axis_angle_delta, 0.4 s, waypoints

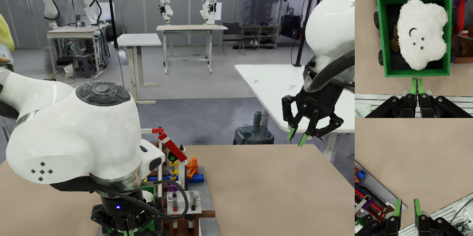R 443 -316 240, 11 18 -98, -65 -73 -21, 19. L 289 76 99, 20 1 -98, 7 -100 0, 0. Camera -108 -34 557, 90 1 -43, 1 -100 -1

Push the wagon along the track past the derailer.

right position: 0.0 0.0 0.0; gripper: 1.9
left position: 4.2 0.2 -0.1; rotation: -0.75 0.56 0.35 0.1
